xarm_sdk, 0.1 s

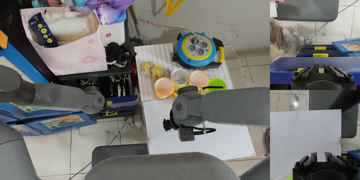R 253 -175 117, 0 0 -100, -4 100 0, 24. L 426 144 -90, 17 1 -98, -4 100 0, 15. Camera 102 -17 976, 36 -2 -93, -6 -100 0
right.set_servo_cartesian([252.5, -174.9, 117.1, 180.0, 0.1, -177.7])
right.set_gripper_position(227)
left.set_servo_cartesian([425.8, 143.8, -90.0, 179.8, 10.1, -178.0])
left.set_gripper_position(146)

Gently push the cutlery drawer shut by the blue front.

right.set_gripper_position(232)
left.set_servo_cartesian([460.0, 143.7, -89.4, 180.0, 10.3, -177.9])
left.set_gripper_position(162)
